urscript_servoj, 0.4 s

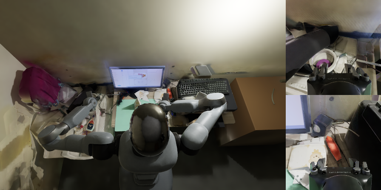R joints 4 49 -85 109 111 14 79, 491 -238 139, 62 -32 -72, -28 -94 18, 67. L joints 43 -18 24 -96 -100 19 -36, 532 440 120, 60 13 -79, 21 -98 0, 48. Camera -149 26 1406, 47 -2 -88, -4 -100 0
servoj([0.0762, 0.8466, -1.4773, 1.9100, 1.9298, 0.2403, 1.3800]) # right
rq_move(87) # right
servoj([0.7517, -0.3068, 0.4199, -1.6811, -1.7470, 0.3250, -0.6239]) # left
rq_move(136) # left

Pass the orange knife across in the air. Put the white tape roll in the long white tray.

servoj([0.0579, 0.8093, -1.4998, 1.7719, 1.9146, 0.1722, 1.1218]) # right
rq_move(135) # right
servoj([0.7124, -0.4430, 0.4413, -1.4868, -1.6582, 0.3434, -0.5569]) # left
rq_move(185) # left
